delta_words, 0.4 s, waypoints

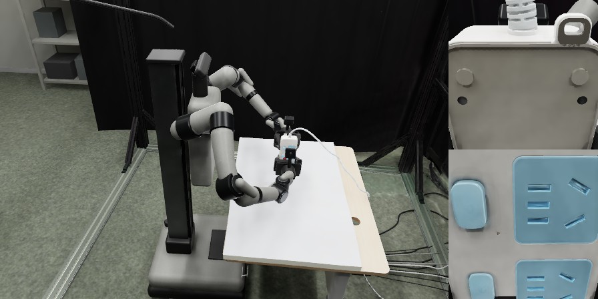R 279 954 1330, 8 -1 100, 100 1 -8, 69. L 280 906 1334, -7 1 -100, -100 -1 7, 69. Base. Camera 1066, 0 56 83, 100 0 0

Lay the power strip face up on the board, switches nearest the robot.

R left 1 down 3 tipaway 0 close 19 L up 5 near 2 tipnear 1 open 20 B500500500
